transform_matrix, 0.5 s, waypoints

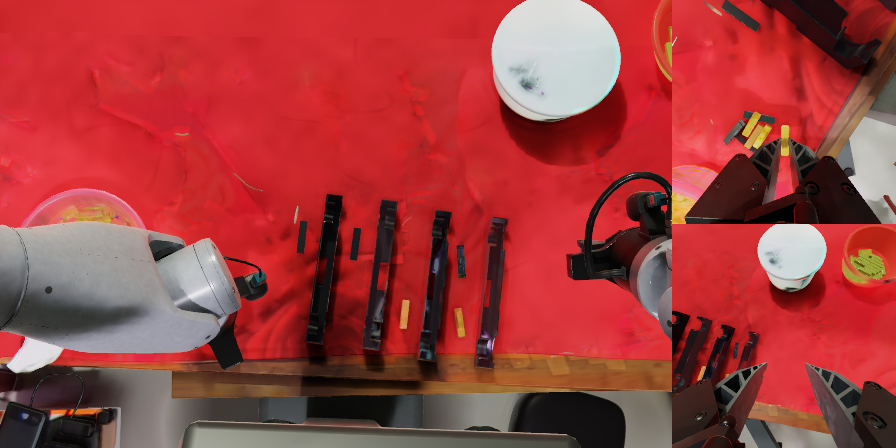R 261 -283 163, 33 5 -94, 15 -99 0, 43. L 171 169 30, 0 1 -100, -88 -47 0, 8. Camera 98 14 1086, 19 1 -98, 4 -100 0
right matrix: 0.930 0.152 0.334 0.261 0.143 -0.988 0.049 -0.283 0.337 0.002 -0.941 0.163; gripper: 0.043
left matrix: 0.470 -0.882 -0.004 0.171 -0.882 -0.470 0.008 0.169 -0.009 0.000 -1.000 0.030; gripper: 0.008

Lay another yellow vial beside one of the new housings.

right matrix: 0.930 0.151 0.334 0.261 0.144 -0.988 0.048 -0.282 0.337 0.003 -0.942 0.163; gripper: 0.044
left matrix: 0.754 -0.657 -0.004 0.177 -0.657 -0.754 0.004 0.130 -0.006 -0.001 -1.000 0.060; gripper: 0.002
